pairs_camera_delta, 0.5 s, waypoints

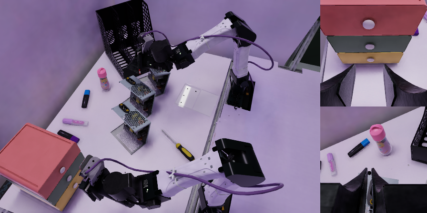R -131 -176 1037, -87 -24 44, 50 -42 76, 5. L -237 229 757, -89 -21 39, 42 -73 55, 38. Camera 942, 0 -60 -80

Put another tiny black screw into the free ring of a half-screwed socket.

R: position x=-7 y=+18 z=+18 rotation rx=+4.6 ry=+1.3 rz=-0.8 grip=-5 | L: position x=+0 y=+0 z=+0 rotation rx=+0.0 ry=+0.0 rz=+0.1 grip=-1
